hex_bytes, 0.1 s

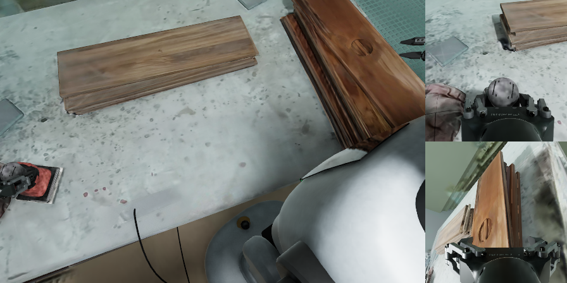R 600 686 614, -81 43 39, 54 81 24, 102. L -495 683 200, -6 77 64, 100 0 10, 63. Camera 823, 0 92 39, 100 0 0

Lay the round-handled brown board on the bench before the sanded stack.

7EB7FF85383C7E88262B1800800800800800800C99
